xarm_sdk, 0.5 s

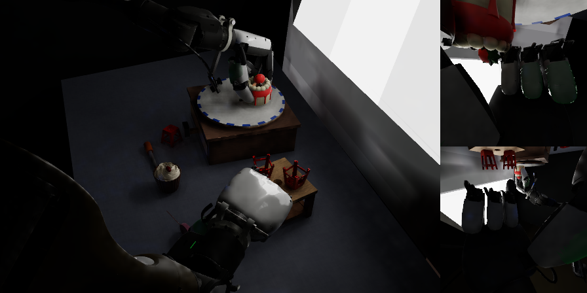R 391 -153 127, -12 83 -54, -90 -32 -29, 95, tips 25 135 70, 27 12 78, 19 75 5, 35 73 -7, 50 72 -24. L 579 183 118, 41 -67 -62, 85 52 0, 48, tips 38 -114 67, 38 -41 71, 19 -76 8, 34 -74 -5, 46 -74 -24. Camera 222 -608 667, 25 73 -64, 95 -32 0
right.set_servo_cartesian([390.9, -152.9, 127.0, -151.8, 52.0, -47.5])
right.set_gripper_position(850)
right.move_thumb(24.9, 134.6, 69.7)
right.move_index(26.9, 12.2, 78.4)
right.move_middle(19.2, 75.4, 4.9)
right.move_ring(35.3, 73.0, -7.2)
right.move_little(49.7, 72.1, -24.2)
left.set_servo_cartesian([578.5, 183.2, 118.5, 179.9, 52.0, 121.3])
left.set_gripper_position(433)
left.move_thumb(38.2, -114.4, 66.7)
left.move_index(38.4, -41.0, 70.7)
left.move_middle(19.2, -76.0, 8.1)
left.move_ring(34.1, -73.5, -5.4)
left.move_little(45.8, -73.7, -24.1)

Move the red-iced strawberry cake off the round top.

left.set_servo_cartesian([575.4, 194.2, 140.1, 179.9, 51.7, 122.8])
left.set_gripper_position(340)
